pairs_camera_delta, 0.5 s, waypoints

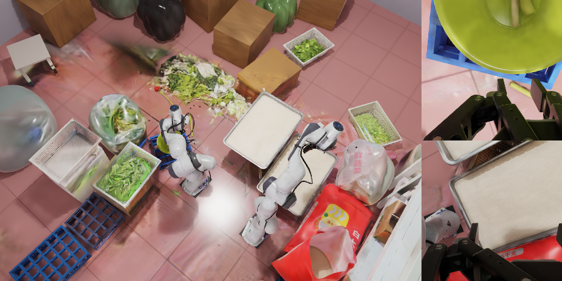R 631 59 2216, -23 41 88, 87 -33 37, 88. L -235 -70 2715, 6 47 88, -57 -71 41, 35. Camera 2611, 1 -46 -89

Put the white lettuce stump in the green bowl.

R: grip=+1 | L: position x=+194 y=-44 z=+75 rotation rx=+0.6 ry=+18.6 rz=+24.2 grip=+18
